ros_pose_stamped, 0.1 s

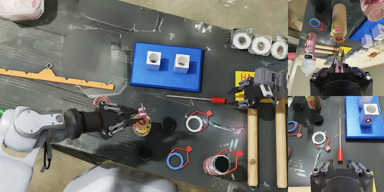R 461 -222 63, -7 43 -90, 99 16 -1, 32. L 307 26 245, 40 -75 -53, 87 49 -4, 17. Camera 165 -23 1134, 21 6 -98, 26 -97 0
right_pose: {position: {x: 0.4606, y: -0.2216, z: 0.0625}, orientation: {x: -0.633, y: -0.741, z: -0.142, w: 0.171}}
right_gripper: {position: 0.0318}
left_pose: {position: {x: 0.3072, y: 0.0259, z: 0.2445}, orientation: {x: 0.433, y: 0.760, z: -0.258, w: 0.410}}
left_gripper: {position: 0.0172}

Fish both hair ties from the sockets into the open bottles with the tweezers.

right_pose: {position: {x: 0.4605, y: -0.2217, z: 0.0625}, orientation: {x: -0.634, y: -0.740, z: -0.143, w: 0.171}}
left_pose: {position: {x: 0.3073, y: 0.0249, z: 0.2373}, orientation: {x: 0.433, y: 0.760, z: -0.257, w: 0.410}}
left_gripper: {position: 0.0000}
